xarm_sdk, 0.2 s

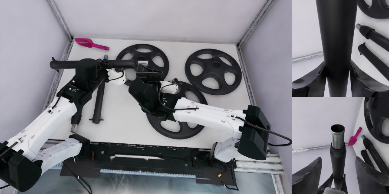R 297 43 265, 97 0 -23, -23 -10 -97, 57. L 346 233 241, 89 -20 -42, -44 -7 -90, 37. Camera -107 9 825, 46 2 -89, 6 -100 0
right.set_servo_cartesian([296.8, 42.7, 265.2, -103.5, -5.7, -88.8])
right.set_gripper_position(543)
left.set_servo_cartesian([346.5, 233.2, 241.1, -115.0, -8.8, -98.9])
left.set_gripper_position(351)

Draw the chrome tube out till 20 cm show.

right.set_servo_cartesian([308.7, 43.2, 262.4, -103.7, -6.0, -88.5])
right.set_gripper_position(547)
left.set_servo_cartesian([346.5, 233.2, 241.1, -115.1, -8.8, -98.9])
left.set_gripper_position(0)
